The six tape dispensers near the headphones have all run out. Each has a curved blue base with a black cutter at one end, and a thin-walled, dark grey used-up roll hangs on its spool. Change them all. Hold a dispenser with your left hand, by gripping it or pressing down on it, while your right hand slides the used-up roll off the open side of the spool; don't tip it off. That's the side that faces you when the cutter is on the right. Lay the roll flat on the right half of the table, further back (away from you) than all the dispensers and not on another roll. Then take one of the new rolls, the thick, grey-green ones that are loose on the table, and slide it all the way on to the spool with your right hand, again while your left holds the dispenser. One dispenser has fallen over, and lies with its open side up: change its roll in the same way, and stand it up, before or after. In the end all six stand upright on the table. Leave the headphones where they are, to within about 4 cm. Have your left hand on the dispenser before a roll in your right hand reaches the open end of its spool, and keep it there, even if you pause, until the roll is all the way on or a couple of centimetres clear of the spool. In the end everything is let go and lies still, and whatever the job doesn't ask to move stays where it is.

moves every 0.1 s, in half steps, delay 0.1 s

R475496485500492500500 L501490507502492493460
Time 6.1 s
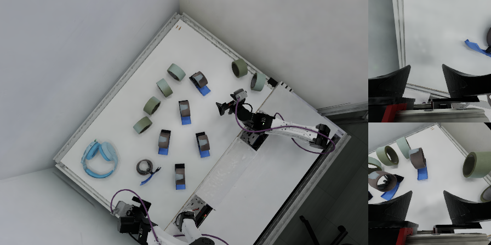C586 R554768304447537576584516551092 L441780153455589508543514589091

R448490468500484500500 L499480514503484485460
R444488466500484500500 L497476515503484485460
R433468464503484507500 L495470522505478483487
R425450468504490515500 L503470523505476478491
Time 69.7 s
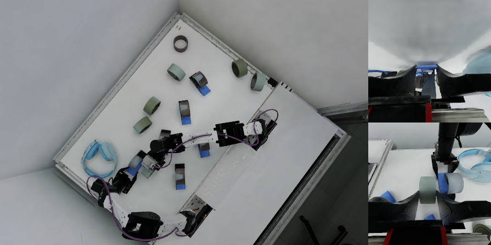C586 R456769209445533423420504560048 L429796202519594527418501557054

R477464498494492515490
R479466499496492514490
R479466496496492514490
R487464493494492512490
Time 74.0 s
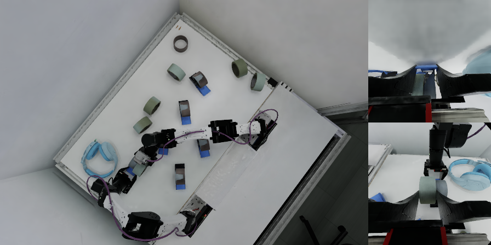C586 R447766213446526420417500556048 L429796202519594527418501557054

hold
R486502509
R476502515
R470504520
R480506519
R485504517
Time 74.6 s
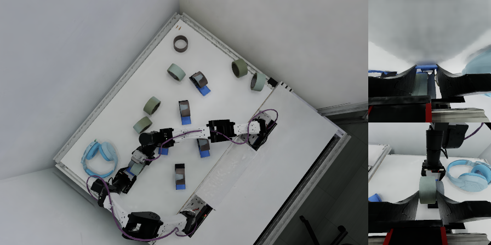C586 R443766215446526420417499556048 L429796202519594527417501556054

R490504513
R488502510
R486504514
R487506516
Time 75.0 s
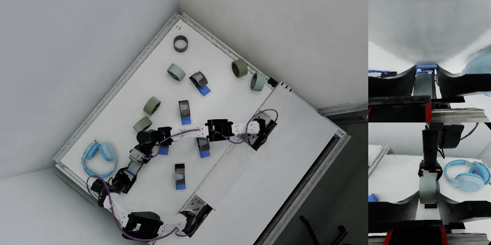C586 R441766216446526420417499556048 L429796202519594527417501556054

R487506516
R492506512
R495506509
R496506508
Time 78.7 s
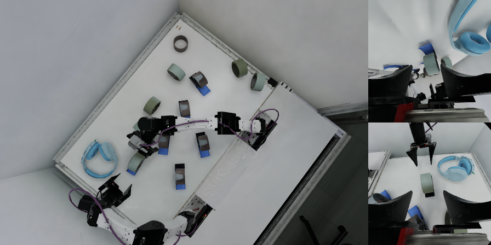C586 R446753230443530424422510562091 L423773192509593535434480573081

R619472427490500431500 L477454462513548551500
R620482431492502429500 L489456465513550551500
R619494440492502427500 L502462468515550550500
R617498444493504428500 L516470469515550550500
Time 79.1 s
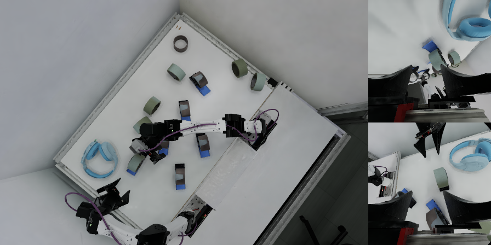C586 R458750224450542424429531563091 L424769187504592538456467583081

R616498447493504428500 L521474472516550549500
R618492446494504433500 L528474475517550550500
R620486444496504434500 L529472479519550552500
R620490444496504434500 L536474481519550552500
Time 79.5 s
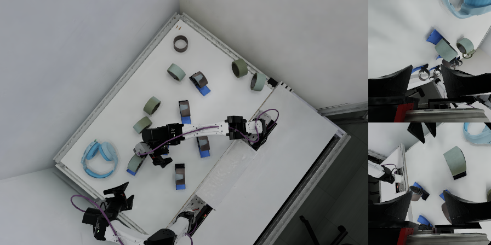C586 R469754220461554425444550566091 L432767183502590544481457588081

R622498447496504434500 L540476483519548552500
R623514452497506433500 L543480483520548550500
R626528455497506430500 L544484485520548550500
R611538459500506436500 L543490486520548550500
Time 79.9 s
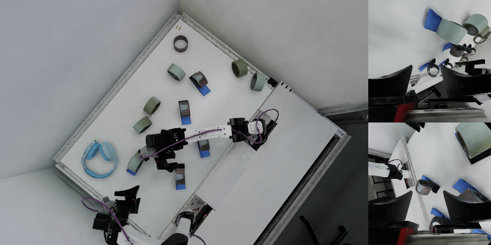C586 R481757215472562427461563568091 L444764180500586551507449586081

R592542461502504442500 L541492487520550550500
R578544463501502448500 L537496488520550550500
R571550463503502449500 L532500489517550550500
R565556460503502446500 L534504491519548549500
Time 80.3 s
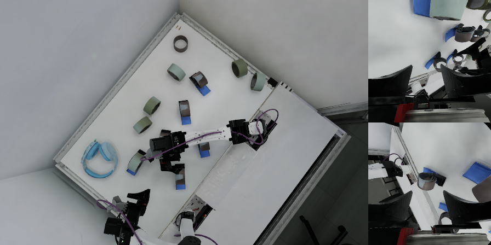C586 R489762213482568429477568570091 L454763178500582558534446577081

R566562457502502442500 L535508489519548549500
R558546461501502450500 L535512492519548549500
R549520468499500464500 L536514494519548549500
R538496474498498476500 L539518497519548546500
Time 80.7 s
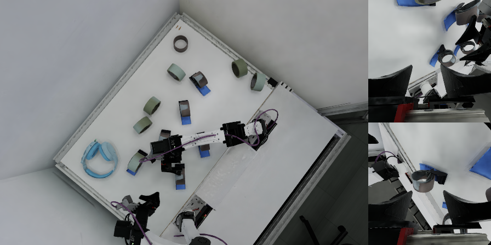C586 R493772210493571430491569572091 L463765176501577563558448563081

R532488476498498481500 L541520500519546546500
R532488476497496484500 L542524504522546546500
R535496477498496481500 L549526509524546545500
R535498479497496484500 L550526514525546544500
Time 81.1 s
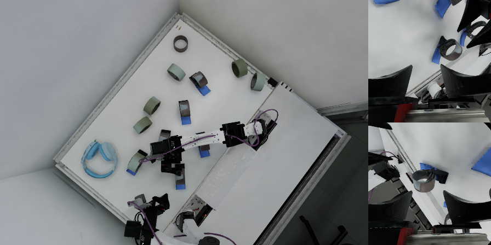C586 R494771209494572430493569572091 L472769175503573568578456544081

R526498484497498487500 L554528518527544543500
R517498492498498491500 L554528523526546541500
R509498498496500495500 L557528526527546540500
L554528528527548537500
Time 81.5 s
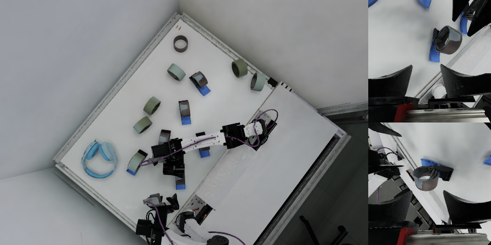C586 R498771207499572431496569572091 L482773176507567574591466522081

L555528530528548534500
L550526529528548534500
L541522528526544533500
R498504501 L525516524523534528500
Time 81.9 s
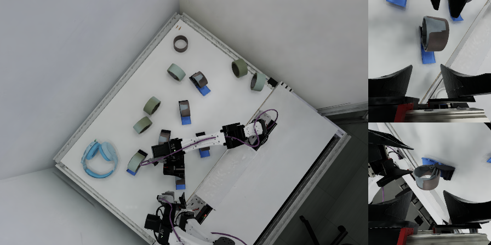C586 R498770207500571430497570571091 L493778179517561577597476497081

R498504501 L516514523521530526500
L508514522521526526500
L506514521520524525500
R497498500 L502512519519520523500
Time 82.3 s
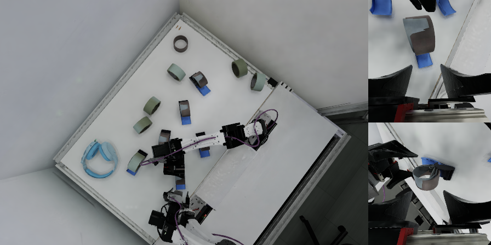C586 R498771207500571430497570571091 L498780181524558577597486480081

L498510517518518522500
L496514514515518521500
L496516514514518520500
L494514512511514517500
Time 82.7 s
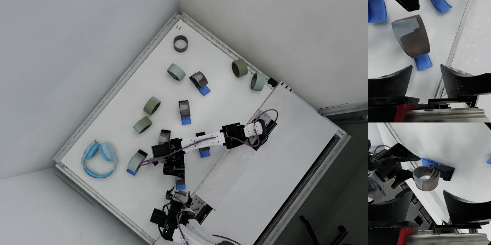C586 R498771207500571430496570571091 L499782182528557577595493471081

L493512511509508514500
L491510508506504511500
L491508508506502508500
L491506508506500508500
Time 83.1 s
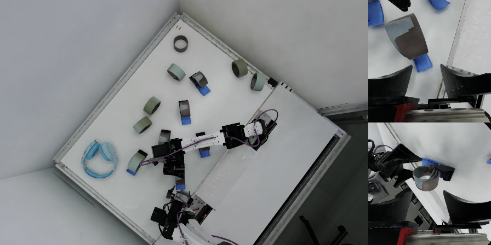C586 R498771207500571429496570571091 L500783182529557577594496467081

L491506508506500508500
L492506506505500506500
L491506508505500506500
L492504506505500506500
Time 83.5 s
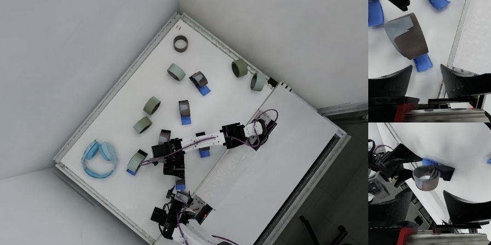C586 R498771207500571429496570571091 L500784182529557577594497467081

L494500505504500505500
L495498504
L498496504
hold
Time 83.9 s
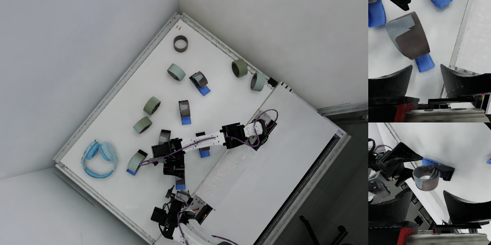C586 R498771207500571429496570571091 L499784182528557577594500466081

hold
hold
hold
hold
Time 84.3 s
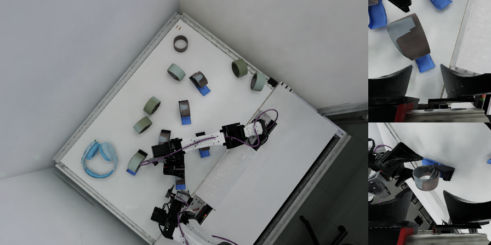C586 R498771207500571429496570571091 L499784183528557578594501466081

R499502493 L501508502
R500508487 L503518503
R499512483 L503518503
R498516478 L501514502
R499512480 L497506500
R496510485 L497504500
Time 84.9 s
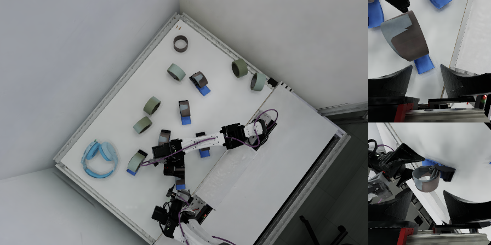C586 R498772205500571429496571571091 L499786183528556578594500466081

R495508491 L499504498
R495506497 L502504499
R495506497 L502510499
R496506498 L502514499
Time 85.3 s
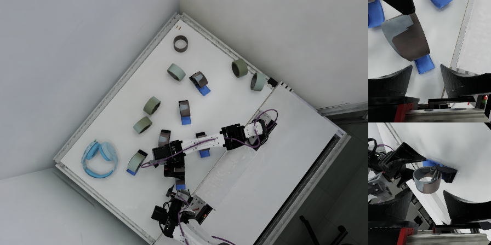C586 R498772204500571429496571571091 L499786183528556578594500466081

R496506498 L500512500
R496506498 L498512501
R499506498 L496514501
R499506498 L498512501
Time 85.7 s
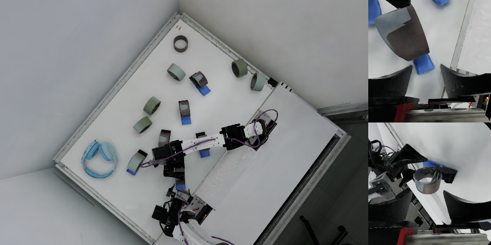C586 R498772204499571429496571571091 L500788183528556578594499467081

R500506500 L498514501
R500504500 L497514503
R500504500 L497510503
R500504500 L498506501
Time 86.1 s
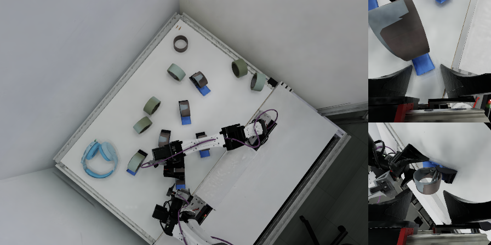C586 R498773204499571429496570571091 L500790183528556578594498467081

L496500501
hold
hold
hold
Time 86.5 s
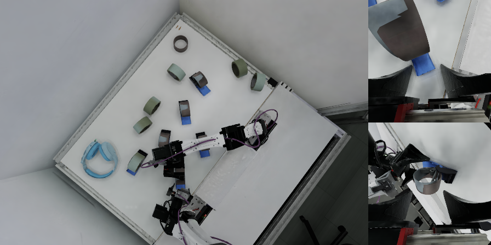C586 R498773204499571430496570571091 L500791183528556578594499467081

L497500500501502502490
L497500500501502502490
L498500501501502502492
L497498503
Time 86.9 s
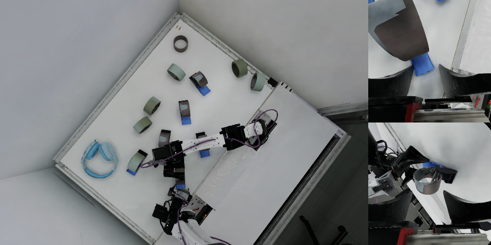C586 R498773204499571430496570571091 L500791183529556577594497466072

L494496502502502506500
L494496502
L497496503503502503460
L498498501501500502460
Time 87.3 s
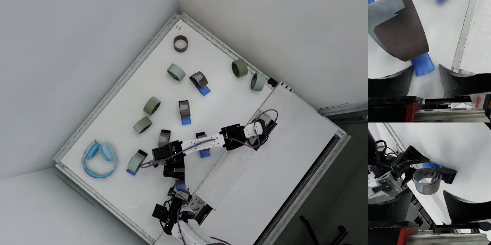C586 R498773204499571430496570571091 L500791183529556577594499465066

L498498501500500500469
L498498501500500500470
L498498501500500500470
hold
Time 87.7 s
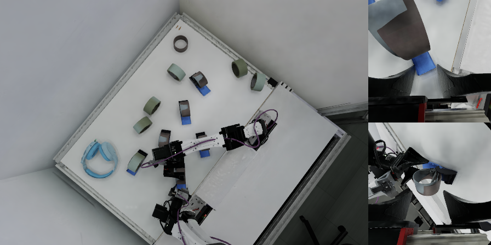C586 R498773204499571430496570571091 L500791183529556577594500465060

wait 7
R501508492499500498500
R501518482
R501528473
R502534468
R502538468
R502542470
